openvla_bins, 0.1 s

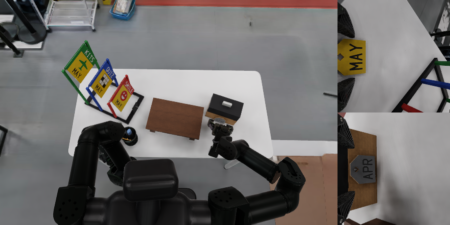R 298 57 1312, 19 -28 94, -94 -32 10, 76. L -361 191 1328, -41 -30 86, 84 -50 22, 72. Camera 1315, 2 -37 -93

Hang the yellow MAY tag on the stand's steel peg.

128 128 128 128 128 128 209 128 129 129 128 129 128 197
